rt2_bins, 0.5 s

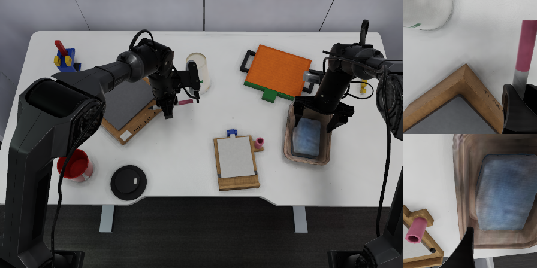R 363 -290 91, -27 6 -96, -21 -98 0, 80. L 416 99 103, 4 -2 -100, -98 -18 -3, 10. Camera 10 -2 857, 39 2 -92, 1 -100 -1

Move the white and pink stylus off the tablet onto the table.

0 128 128 128 128 128 128 50 123 110 90 131 134 92 255
